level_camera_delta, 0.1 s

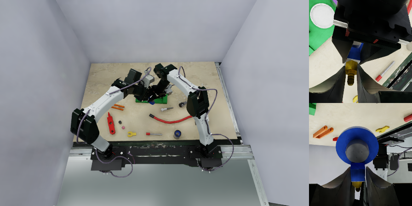R -42 810 473, -48 83 -29, 50 -1 -86, 22. L -59 785 465, 55 78 31, 67 -18 -72, 19. Camera 966, -1 88 48, 100 1 0

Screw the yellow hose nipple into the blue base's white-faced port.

R497496499501499502487 L498498499519523512487
